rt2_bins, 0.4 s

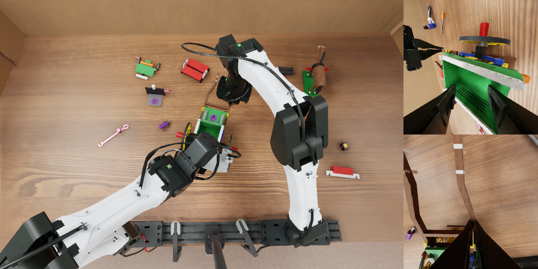R 418 -77 78, -4 1 -100, -29 -96 0, 6. L 256 21 116, 58 -26 -77, -77 15 -62, 56. Camera 59 26 791, 32 0 -95, -2 -100 0

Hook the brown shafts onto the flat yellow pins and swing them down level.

0 128 130 132 130 127 129 154 128 128 128 128 128 128 101
